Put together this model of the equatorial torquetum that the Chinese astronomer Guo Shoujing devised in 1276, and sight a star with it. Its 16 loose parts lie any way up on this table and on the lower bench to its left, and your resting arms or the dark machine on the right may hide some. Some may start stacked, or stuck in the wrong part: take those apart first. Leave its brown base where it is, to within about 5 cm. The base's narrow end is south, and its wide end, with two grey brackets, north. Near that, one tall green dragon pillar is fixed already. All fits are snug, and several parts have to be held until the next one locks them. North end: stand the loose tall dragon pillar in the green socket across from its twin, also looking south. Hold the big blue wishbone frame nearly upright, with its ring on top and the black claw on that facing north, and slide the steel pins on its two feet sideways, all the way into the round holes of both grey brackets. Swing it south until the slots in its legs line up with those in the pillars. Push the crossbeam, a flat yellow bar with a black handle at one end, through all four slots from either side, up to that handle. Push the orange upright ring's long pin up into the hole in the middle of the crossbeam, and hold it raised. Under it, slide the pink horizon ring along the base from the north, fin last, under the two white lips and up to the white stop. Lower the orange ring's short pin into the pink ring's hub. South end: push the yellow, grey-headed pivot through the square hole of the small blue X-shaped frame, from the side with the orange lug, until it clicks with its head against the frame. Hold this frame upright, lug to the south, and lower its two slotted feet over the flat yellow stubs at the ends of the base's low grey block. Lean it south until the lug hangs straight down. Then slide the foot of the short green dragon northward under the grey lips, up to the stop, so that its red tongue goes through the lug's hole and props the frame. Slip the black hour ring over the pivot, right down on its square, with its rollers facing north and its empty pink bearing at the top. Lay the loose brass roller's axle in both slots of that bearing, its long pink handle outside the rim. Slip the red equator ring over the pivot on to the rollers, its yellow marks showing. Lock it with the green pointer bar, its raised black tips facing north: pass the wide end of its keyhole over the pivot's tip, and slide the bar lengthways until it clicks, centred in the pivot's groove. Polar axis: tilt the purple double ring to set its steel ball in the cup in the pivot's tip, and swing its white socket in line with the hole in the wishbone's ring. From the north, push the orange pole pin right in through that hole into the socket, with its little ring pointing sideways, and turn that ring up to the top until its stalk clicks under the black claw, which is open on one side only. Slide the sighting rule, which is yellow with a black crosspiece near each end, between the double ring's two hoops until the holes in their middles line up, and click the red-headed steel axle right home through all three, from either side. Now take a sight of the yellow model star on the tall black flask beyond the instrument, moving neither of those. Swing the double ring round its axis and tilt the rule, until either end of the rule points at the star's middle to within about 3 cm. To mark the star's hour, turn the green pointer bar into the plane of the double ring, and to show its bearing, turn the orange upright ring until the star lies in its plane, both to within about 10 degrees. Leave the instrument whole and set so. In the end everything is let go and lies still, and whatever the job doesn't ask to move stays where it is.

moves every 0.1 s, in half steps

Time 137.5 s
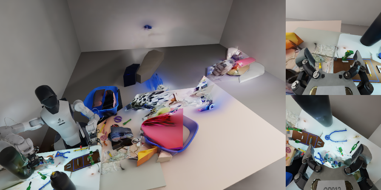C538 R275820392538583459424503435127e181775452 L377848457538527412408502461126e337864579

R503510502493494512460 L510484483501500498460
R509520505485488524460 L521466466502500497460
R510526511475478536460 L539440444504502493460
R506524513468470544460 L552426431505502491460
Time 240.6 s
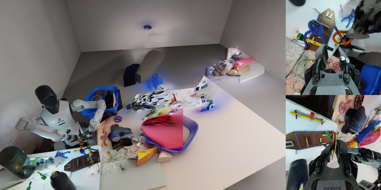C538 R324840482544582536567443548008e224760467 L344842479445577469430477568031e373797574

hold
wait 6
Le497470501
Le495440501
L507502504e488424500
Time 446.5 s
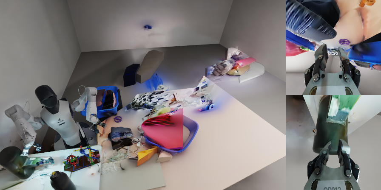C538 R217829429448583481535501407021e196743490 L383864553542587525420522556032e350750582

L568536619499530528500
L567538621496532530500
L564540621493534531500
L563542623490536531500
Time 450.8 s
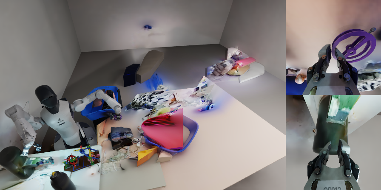C538 R217829429448583481535501407021e196743490 L413904608491600499474498596010e363782609

hold
hold
hold
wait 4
R523506509500502496512 L495494492
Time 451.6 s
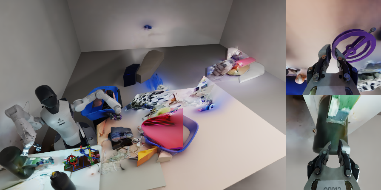C538 R218829429448584482535501406023e197743490 L412904608491600499474499596010e363781609

R546512517501502494512 L491490485500502500491
R580516526503502488508 L486488480
R601518531504506482500 L485488479500502500491
R616514533507510469500 L484488481500504500491
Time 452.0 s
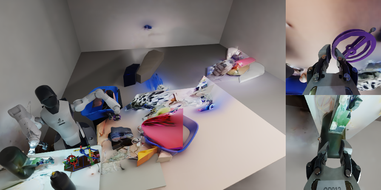C538 R234832435458590486531500405032e203743490 L410901604491600499475499597010e362777608

R623512533509512459500 L484486481
R627506533513514452500 L482486480501504498491
R626502535518514452500e481514458 L481484477501506498491
R622492537519504458500e483518452 L475480473502508501491
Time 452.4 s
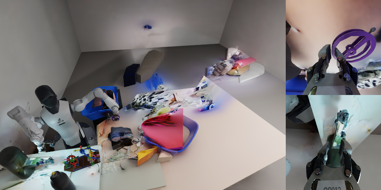C538 R258832441488599499521501402032e204744486 L406898600491600500479498598010e360772606

R622486546520496463500 L472476469502510501491
R610494546512494472500 L466470463500514500491
R595506544504494479500 L461468460502518501491
R566512538500496488500e517508487 L449458450502528504491
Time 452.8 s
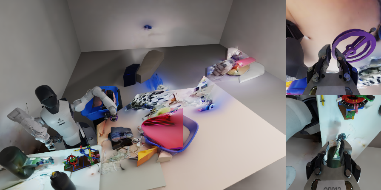C538 R278831450507600505525503403032e206746482 L399892593491600502490497599010e357765603

R542514531e513508487 L438450441502536504491
R520510517 L425440431500548507491e465432458
R507504507 L416436423498556511491e461432453
L413438421495560511491
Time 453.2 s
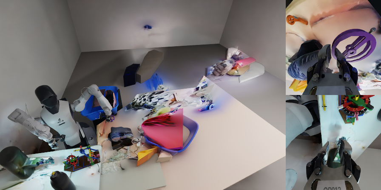C538 R282833453507600505525503403032e207747481 L384880578487599506524498597009e350753596

L409442419493562512491
L411446412491564511491
L410450410488566512491
L410456405485566512491
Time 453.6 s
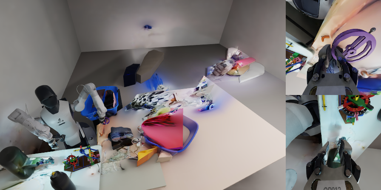C538 R282833453507600506526504403032e207747481 L366870559481598506564507577009e343745593

L411458404484566511491e483484485
L412464402482568510491e493490481
L413470405482568510491
L409474404480568509491
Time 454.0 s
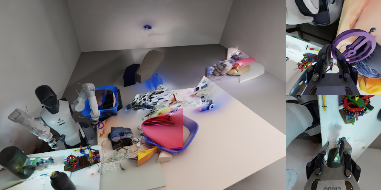C538 R282833453507600506526504403032e207747481 L348863539476597504590520538009e342744590

L405476402478568510491
L401476405476566509491
L402478407473566509491
L401478409471566508491
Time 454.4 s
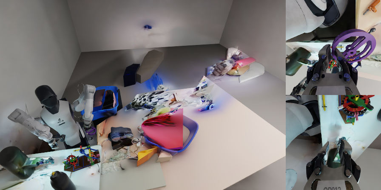C538 R282833453507600506526504403032e207747481 L327858520471596499595528489009e346746583

L400478411473566507491
L399480412472566504491
L397480411473566502491
L396480413474566500491
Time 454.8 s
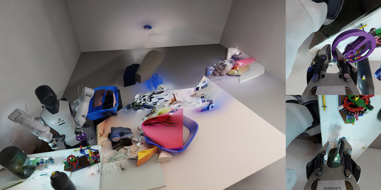C538 R282833453507600506526504403033e207747481 L306853502468594495578523442009e345745568

L396480413472566499491
L395480415473564498491
L392480415474564496491
L400480422480556495491
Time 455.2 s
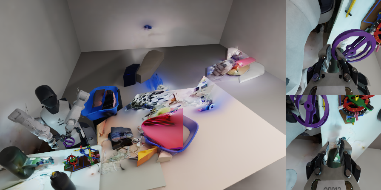C538 R282833453507600506526504403033e207747481 L284849487468594492545508411009e338745551

L409478430482548496491
L434482448488532497491e472510450
L451484465492518498491
L475492483496508500491
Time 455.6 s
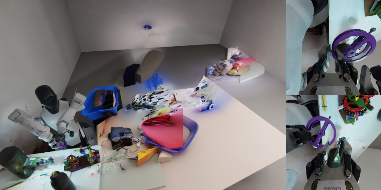C538 R282833453507600506526504403033e207747481 L273846479469595492527501404009e332746542

L490496494
hold
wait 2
R503516502498500499500
R506532501
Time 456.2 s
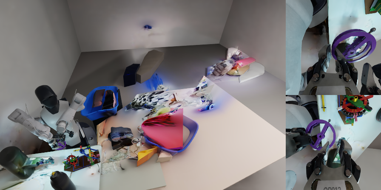C538 R283833452508600505525503403033e208747481 L271845478468594491525500403010e332747542

R501528503
R499524502
R500526500
R497528501
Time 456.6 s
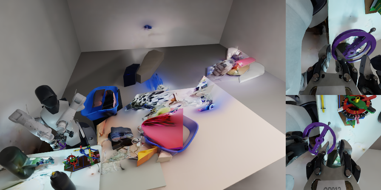C538 R284839453508600505526502403033e210748479 L271845478468594491525500403010e332747542

R497522501
R497518501
R497516501
R498518499
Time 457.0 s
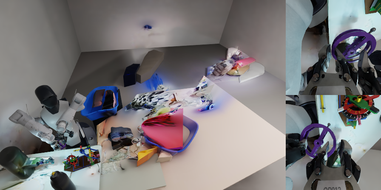C538 R284842453508600505526503403033e211748479 L271845478468594491525500403010e332747542

R498518499
R497514501
R496508500498500499467
R497504498498500499467
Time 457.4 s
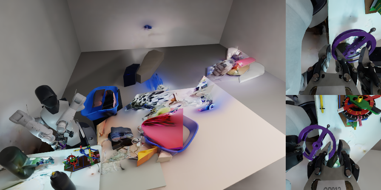C538 R284844453508600504526502403022e211749478 L271845478468594491525500403010e332747542

R496502500500500500478
R497500501500500500490
R497500501500500500490
R497500501500500500490
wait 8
L501502498500500500514
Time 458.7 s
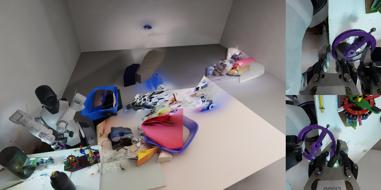C538 R284844453509600504526502403010e211748478 L271845478468594491525500403010e332747542

L501502498500500500512
L503500499501500498510
R502498497
R502498497
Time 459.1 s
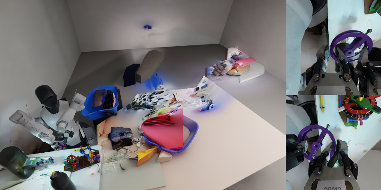C538 R283845454508600504526502403010e211748478 L272845478468594491526500403021e332747541

L498500503
L498500503
L498500503
L498500503
L504482505
L509466505
L513454501
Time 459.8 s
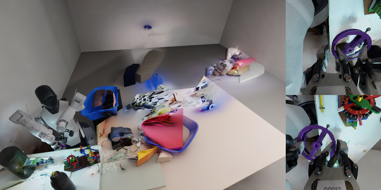C538 R283844453509600504526502403010e211748478 L273842479469595492525501403021e332745544

L515450502
L512456500
L510464499
L504480500e513502510
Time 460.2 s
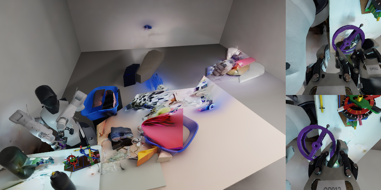C538 R283844453509600504526502403010e211748478 L276834479469595492525500403021e333743548

L501492498e512504503
L496498500
hold
hold
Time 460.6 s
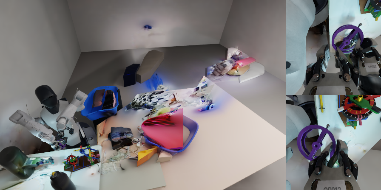C538 R283844453509600504526502403010e211748478 L276834479469595492526500403021e335744549

L506500525508492510520
L513500548516484519520
L543510564527472528514
L563518569533464534500
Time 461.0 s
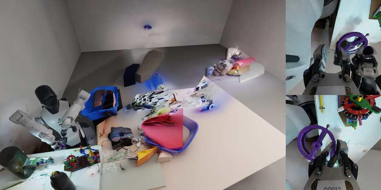C538 R283844453509600504526502403010e211748478 L281834488455589499538518409041e342747556

L582528569536456536500e598558567
L587532569536452536500e596570577
L587534565535448535500
L588534563536446534500
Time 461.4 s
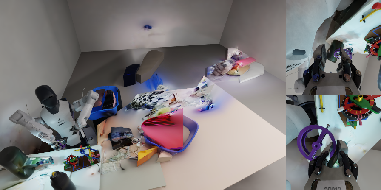C538 R283844453509600504526502403010e211748478 L300840500434575500557549434041e358759572

L592534561533442530500
L594534557530440528500e542582619
L590530555528440527500e529594633
L587528553525438527500
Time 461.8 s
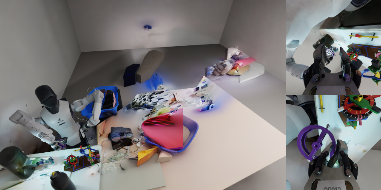C538 R283844453509600504526502403010e211748478 L320847511424564486565571474041e365773594

L582522543518442520500
L547514526509462515500
L546512524509460515500e471460529
L540512522510468511500e475432506
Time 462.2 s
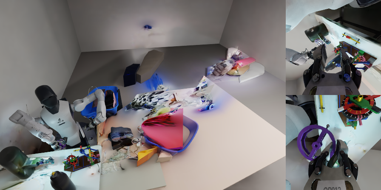C538 R283844453509600504526502403010e211748478 L332851518424557468560580500041e362781610

L561524538516458508500
L571522541517444515500
L585530552521434515500
L584530551518432516500
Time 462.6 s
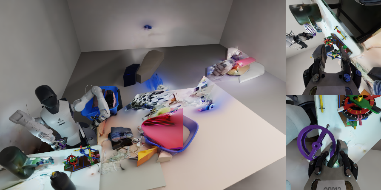C538 R283844453509600504526502403010e211748478 L345854524433554449548584526041e355768610

L577528550516432517500
L574526548516432517500
L569524544513434517500
L563522543512434519500
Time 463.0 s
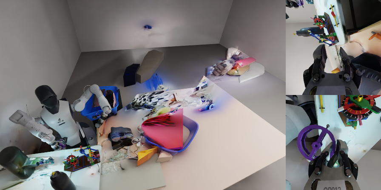C538 R283844453509600504526502403010e211748478 L363860535461553425513584552041e350760610

L556518539511434523500
L553516537510436525500
L545512530510438530500
L540510527511440532500e495480478
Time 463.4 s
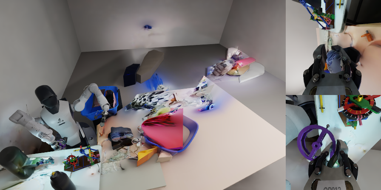C538 R283844453509600504526502403010e211748478 L375863543488553416471579554041e347757609

L531506522509444536500e496476472
L523510524510446541500
L518508520513448543500
L514504516513450543500
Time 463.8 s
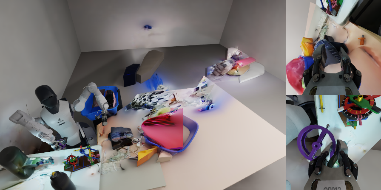C538 R283844453509600504526502403010e211748478 L379865549505559420430560540041e345752605

L513502513517450541500e482462456
L509504512522452541500e482458445
L500512516527454540500
L498510515527454540500
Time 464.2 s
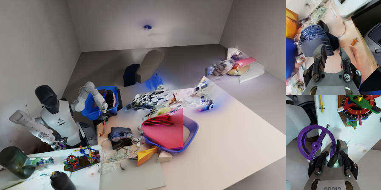C538 R283844453509600504526502403010e211748478 L380866553512571431408534518041e342746598

L495510516530456539500
L495510516531456538500
L492512516531456538500
L490514517531454538500e495484417
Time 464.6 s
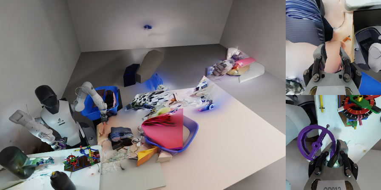C538 R283844453509600504526502403010e211748478 L378868557509589455401501483041e337741587

L491514518532454536500e499490406
L488516523534456537500
L486516522532454536500
L486518522530452535500
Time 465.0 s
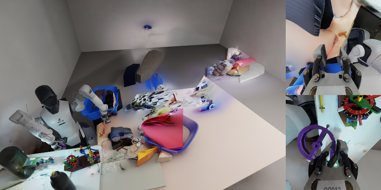C538 R283844453509600504526502403010e211748478 L375869560498596473414485451041e338740571

L485520524529452534500
L484520526529450534500
L483520525526448535500
L483520525524446533500
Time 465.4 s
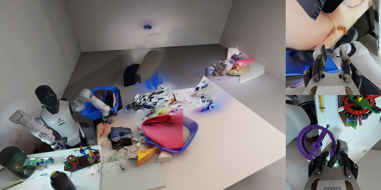C538 R283844453509600504526502403010e211748478 L370871563481597487444479420041e343745558

L482520526521444531500
L479520522517442529500
L478522521516440528500
L478522521514438527500
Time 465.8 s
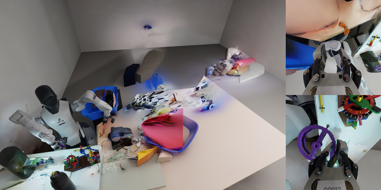C538 R283844453509600504526502403010e211748478 L366875565464592487493483402041e351752560

L479524520512436526500
L480528518510436525500
L479534511507436523500
L481538505504434521500
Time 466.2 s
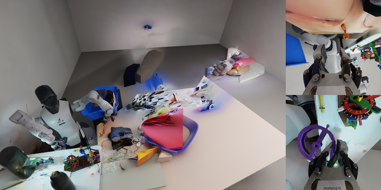C538 R283844453509600504526502403010e211748478 L363880566459587473541492409041e359759568

L484556488502434520500
L486570473500434519500
L494578452499450513500
L500578442498468508500
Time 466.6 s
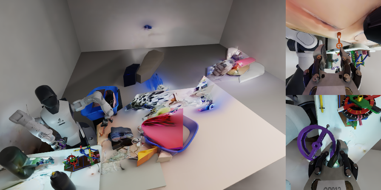C538 R283844453509600504526502403010e211748478 L363894559464583458575498433041e365769577

L504558444498484503500
L502540459498490503500
L502520478
L499508495
